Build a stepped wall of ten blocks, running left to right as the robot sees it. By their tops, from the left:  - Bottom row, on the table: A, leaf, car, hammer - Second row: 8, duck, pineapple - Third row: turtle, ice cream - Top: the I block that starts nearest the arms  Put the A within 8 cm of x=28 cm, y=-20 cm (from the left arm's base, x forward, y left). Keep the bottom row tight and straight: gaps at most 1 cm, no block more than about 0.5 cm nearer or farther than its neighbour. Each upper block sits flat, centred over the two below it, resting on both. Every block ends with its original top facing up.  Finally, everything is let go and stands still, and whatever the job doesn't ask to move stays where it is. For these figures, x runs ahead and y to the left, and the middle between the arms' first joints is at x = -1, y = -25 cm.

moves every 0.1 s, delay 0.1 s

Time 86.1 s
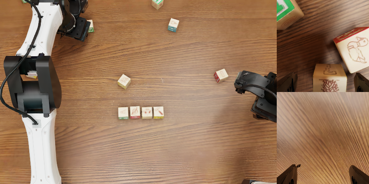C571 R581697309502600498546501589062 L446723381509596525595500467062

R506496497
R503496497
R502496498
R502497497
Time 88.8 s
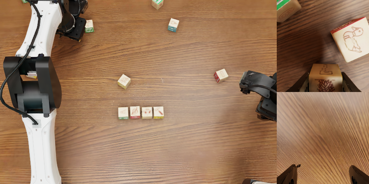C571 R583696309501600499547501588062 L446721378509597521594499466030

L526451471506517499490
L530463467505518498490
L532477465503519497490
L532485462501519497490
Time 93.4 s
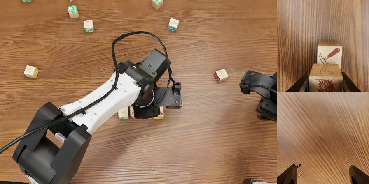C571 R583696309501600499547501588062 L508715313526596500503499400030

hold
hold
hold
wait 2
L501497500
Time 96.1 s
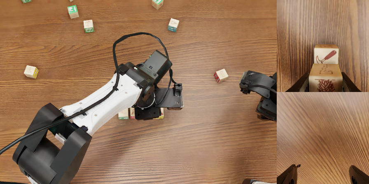C571 R583696309501600499547501588062 L509715312527596500503499400030

hold
hold
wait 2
L500500500500500500533
L500500500500500500533
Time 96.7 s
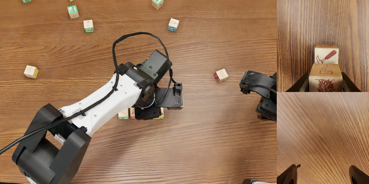C571 R583696309501600499547501588062 L509715312527596500503499400036

L500500500500500500519
hold
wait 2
L501490502
L502479503
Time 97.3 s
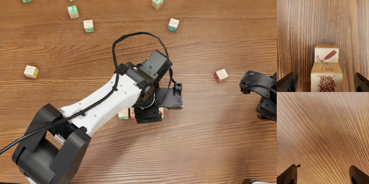C571 R583696309501600499547501588062 L509715312527596500503499400061

L499465516502495499500
L499454531505489496500
L492462540506482496500
L482475545506476496500
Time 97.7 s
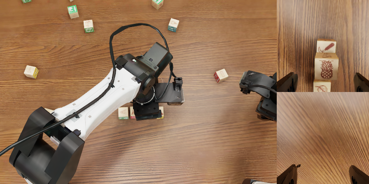C571 R583696309501600499547501588062 L507706314526596500508497400061

L484489532503482498500
L482494532503481499500
L480495538504479499500
L484495534505482500500
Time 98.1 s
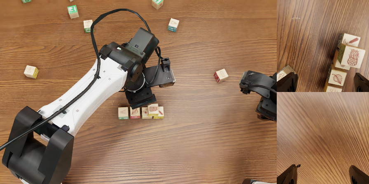C571 R583696309501600499547501588062 L502703322528596506528497404061

L481497538505480500500
L479499541505478500500
L482500535504482501500
L478502537504480502500
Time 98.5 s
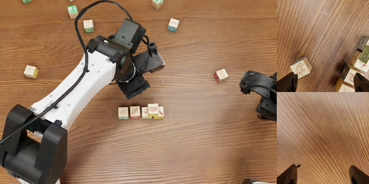C571 R583696309501600499547501588062 L496702330528595514547499412061

L477506540503478501500
L481507535502482502500
L477509537502480502500
L475508540502478502500
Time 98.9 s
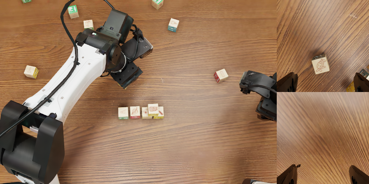C571 R583696309501600499547501588062 L490701338526594521562500422061

L479507535502482502500
L476508537502480502500
L475508540503477501500
L479508535503481502500
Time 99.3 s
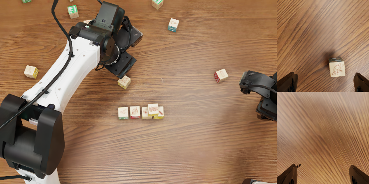C571 R583696309501600499547501588062 L484702346523594526576500435061

L474509536502479502500
L472509540502477502500
L477509535502481502500
L473510536502479502500
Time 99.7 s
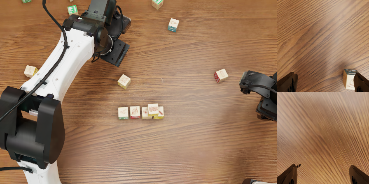C571 R583696309501600499547501588062 L478702354518593531587500451061

L472509539502477502500
L476508534502481502500
L472510534502479503500
L470511536501477503500
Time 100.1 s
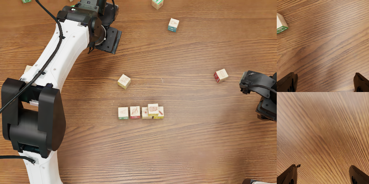C571 R583696309501600499547501588062 L473702363513592536595499468061

L474511530501481503500
L470514531500479503500
L470515532500478502500
L473514530501480502500
